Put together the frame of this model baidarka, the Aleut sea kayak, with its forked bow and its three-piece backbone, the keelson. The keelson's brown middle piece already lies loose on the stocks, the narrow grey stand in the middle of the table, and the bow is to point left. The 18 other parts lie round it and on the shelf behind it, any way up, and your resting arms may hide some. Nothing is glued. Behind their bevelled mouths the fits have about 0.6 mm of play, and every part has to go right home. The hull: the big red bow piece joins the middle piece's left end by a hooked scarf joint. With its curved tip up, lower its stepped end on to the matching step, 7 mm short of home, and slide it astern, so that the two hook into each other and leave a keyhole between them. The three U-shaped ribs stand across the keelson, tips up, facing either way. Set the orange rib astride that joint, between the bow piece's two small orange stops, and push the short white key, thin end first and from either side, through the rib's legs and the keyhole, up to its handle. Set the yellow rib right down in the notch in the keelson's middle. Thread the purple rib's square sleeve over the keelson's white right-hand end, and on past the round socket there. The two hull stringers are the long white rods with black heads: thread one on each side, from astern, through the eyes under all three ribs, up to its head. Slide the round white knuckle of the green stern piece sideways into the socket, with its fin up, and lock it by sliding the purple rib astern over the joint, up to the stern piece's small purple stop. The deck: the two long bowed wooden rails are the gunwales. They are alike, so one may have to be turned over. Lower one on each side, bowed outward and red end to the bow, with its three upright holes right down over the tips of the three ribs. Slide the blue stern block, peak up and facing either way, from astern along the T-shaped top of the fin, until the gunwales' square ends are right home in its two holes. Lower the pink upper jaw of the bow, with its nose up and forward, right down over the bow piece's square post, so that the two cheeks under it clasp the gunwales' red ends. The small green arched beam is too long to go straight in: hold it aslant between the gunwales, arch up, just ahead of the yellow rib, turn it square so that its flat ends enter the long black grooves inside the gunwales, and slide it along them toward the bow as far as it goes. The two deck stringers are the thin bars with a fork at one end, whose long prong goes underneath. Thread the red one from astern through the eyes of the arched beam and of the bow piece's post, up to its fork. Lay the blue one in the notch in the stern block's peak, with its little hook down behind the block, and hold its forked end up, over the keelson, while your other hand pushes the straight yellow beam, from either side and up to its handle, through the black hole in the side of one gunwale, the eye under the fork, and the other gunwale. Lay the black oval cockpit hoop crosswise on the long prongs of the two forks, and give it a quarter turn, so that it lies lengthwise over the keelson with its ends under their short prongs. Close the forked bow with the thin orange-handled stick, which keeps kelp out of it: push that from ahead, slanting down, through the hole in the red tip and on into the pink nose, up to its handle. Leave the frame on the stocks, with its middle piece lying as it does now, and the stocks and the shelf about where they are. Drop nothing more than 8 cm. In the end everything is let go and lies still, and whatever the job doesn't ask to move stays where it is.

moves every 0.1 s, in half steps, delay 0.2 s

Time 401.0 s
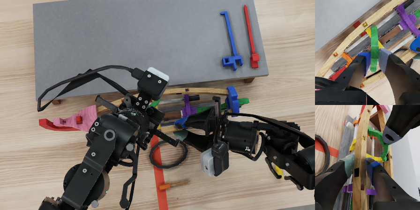C575 R509684288408534519486425565016e576627244 L497678296524586545588501453010e458639227

L498500498498468498491
L498500500500470498491e510502501
L496500497500470500491e508500503
L498500498500470500491
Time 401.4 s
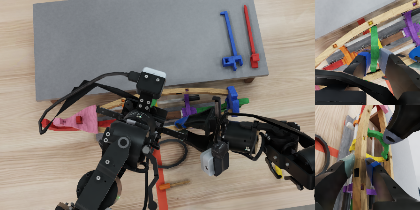C575 R509684288408534519486425565016e576627244 L497678296514586549596500473010e462640225

L498500500498470500491
L500500498498470500491
L500500500500468500491
L498500500500468498491
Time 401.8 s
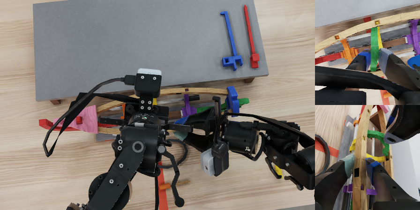C575 R509684288408534519486425565016e576627244 L496678296503586551600500494010e466640225

L496502499500470498491
L496502499500482500491e529500492
L498502500500492500491e519500492
hold
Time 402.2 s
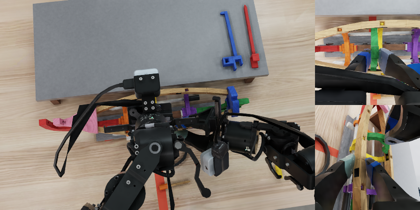C575 R509684288408534519486425565016e576627244 L497678296493586551599500513010e470640225

hold
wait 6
R500500500500500500508 L492500499500500500508
L486500498
L484500498
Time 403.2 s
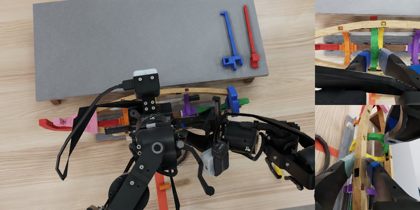C575 R509684288408534519486425565016e576627244 L496678296492586551599500515010e472641224

L484500498
L484500498e504502486
L484500498e506502487
L482500498
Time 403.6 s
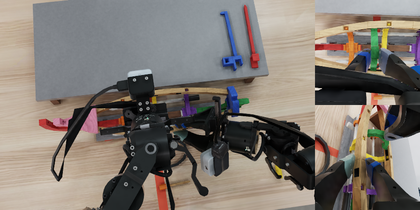C575 R509684288408534519486425565017e576627244 L494678295492586551599500515010e471641223

L484498498
L482500498
L484500498
L484500498
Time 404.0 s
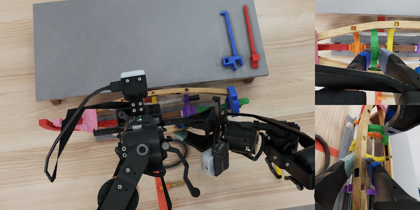C575 R509684288408534519486425565017e576627244 L491678295492586551599500516010e471641221

L484500498
R502502498 L488500498
R504504499 L492500499500498502500
R504502501 L494500499
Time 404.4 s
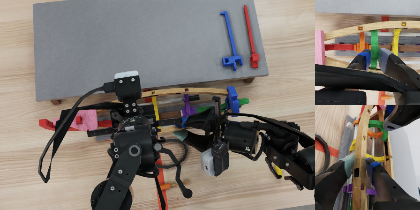C575 R509684288408534519486425565017e576627244 L489678295492586551599500516010e470641221

L496500499
hold
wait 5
R500502500500500498525 L498500500500500500525
R500502500500500498525 L498500502500500500525
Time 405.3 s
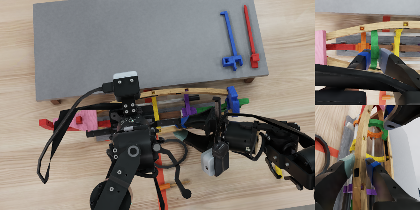C575 R509684288407533519486425565017e576627244 L488678294492586551599500516010e469641220

R500500498500500500515 L502500500500502498515
L504500501
hold
hold
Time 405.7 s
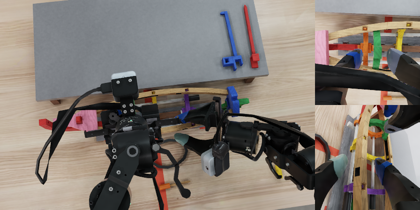C575 R509684288408533519486425565041e576627244 L487678294491586551599501517034e469641220

hold
hold
hold
hold
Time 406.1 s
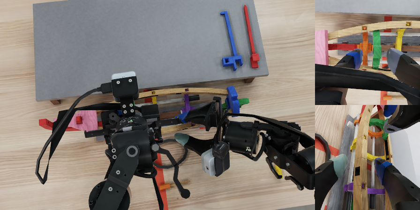C575 R509684288408534519486425565041e577626244 L488678294491586551599500516034e469641220

hold
R516478488 L501470492
R533454476 L502442486
R539452481492512501500 L505440493514510498500
R529456494483526504500 L504454497525518497500e485502462
R521462507481532506481 L499468492527524497500e476502449
R520468517481530506481 L501472490527524495500
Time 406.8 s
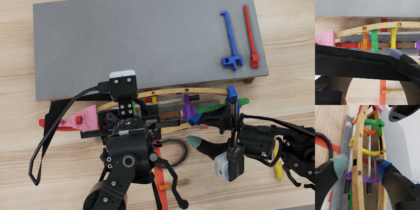C575 R516678286409535524490427568041e585621240 L488670293494583556599499512034e467641218

R523472527481530506489 L495472493529524498500
R522476531481532506500 L497474492529526498500
R524482533481532506500 L493474491529524498500
R524486533481532506500 L493474489529524498500
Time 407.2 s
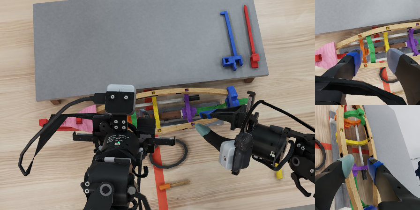C575 R520672290415536539509438578022e590617236 L488664292508570571600496493034e461641209

R525490538481532504500 L495474489529524498500
R523490537481532506500 L493474491527524497500
R523492537481532506500 L493474491527524497500
R526494536481530506500 L493474491529524498500
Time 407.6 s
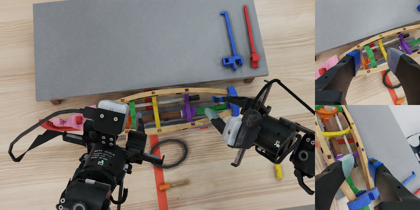C575 R526670298425540553530449581022e591616235 L488659290524553581597496474034e452637201

R526496536481530504500 L497488494516514500500
R525496538481532504500 L496500497
R523494539483532506500
R523494541483532506500e488518498
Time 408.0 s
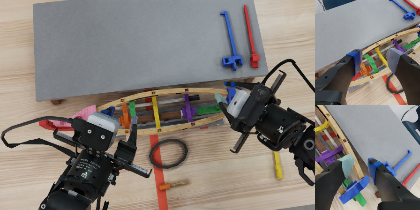C575 R532670304438547563550462578022e591616234 L487654289535540585592500462034e446633197

R521494543483532506500e486520502
R523492543483534508500
R523498539481534506500
R524494546485534506500
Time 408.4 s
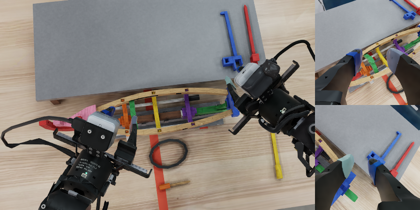C575 R537670311452555568568474569022e589618235 L487654289535540585592500462034e446633197

R524496548485534506500
R526500546483534506500
R526500546483534506500
R526500546483534506500
